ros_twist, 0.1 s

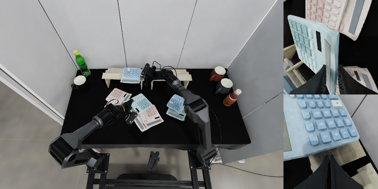R 505 16 131, 45 59 -67, 88 -43 21, 0. L 271 110 127, 46 -30 -84, -53 66 -53, 16. Camera -128 41 985, 50 -1 -87, -3 -100 -1

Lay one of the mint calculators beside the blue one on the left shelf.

right_twist: {linear: {x: 0.000, y: 0.000, z: 0.000}, angular: {x: 0.00, y: 0.00, z: 0.00}}
right_gripper: {position: 0.000}
left_twist: {linear: {x: 0.022, y: 0.147, z: 0.048}, angular: {x: 0.04, y: -0.02, z: 0.45}}
left_gripper: {position: 0.000}
